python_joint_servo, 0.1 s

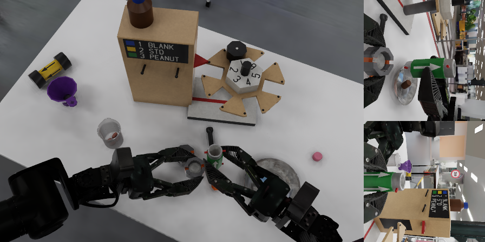R joints -23 -41 57 -92 -38 -17 30, 409 45 145, 27 96 -6, 96 -27 0, 32. L joints 12 42 -26 -108 23 -2 -16, 396 70 64, 62 -73 -28, -76 -65 0, 46. Camera 158 -4 826, 39 19 -90, 43 -90 0
right.servo_j([-0.407, -0.717, 0.994, -1.614, -0.664, -0.292, 0.524])
right.gripper.move(0.032)
left.servo_j([0.203, 0.732, -0.457, -1.882, 0.400, -0.034, -0.276])
left.gripper.move(0.046)

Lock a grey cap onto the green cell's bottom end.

right.servo_j([-0.421, -0.670, 1.006, -1.558, -0.657, -0.320, 0.575])
right.gripper.move(0.020)
left.servo_j([0.199, 0.729, -0.458, -1.876, 0.401, -0.043, -0.281])
left.gripper.move(0.034)
